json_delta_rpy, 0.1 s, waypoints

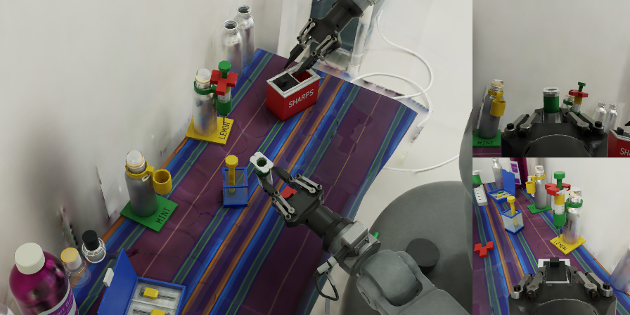R 493 -280 120, 37 73 -57, 90 -44 1, 31. L 413 40 166, 94 -34 3, -34 -91 23, 25. Camera 141 676 1068, 29 -55 -78, -89 -46 0

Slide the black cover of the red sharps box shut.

{"right": {"position": {"x": 6.0, "y": 16.2, "z": -12.1}, "rotation": {"roll": 0.3, "pitch": 0.3, "yaw": 0.3}}, "left": {"position": {"x": -0.4, "y": 0.0, "z": -0.5}, "rotation": {"roll": -0.2, "pitch": 0.0, "yaw": -0.1}, "grip": 0.00}}
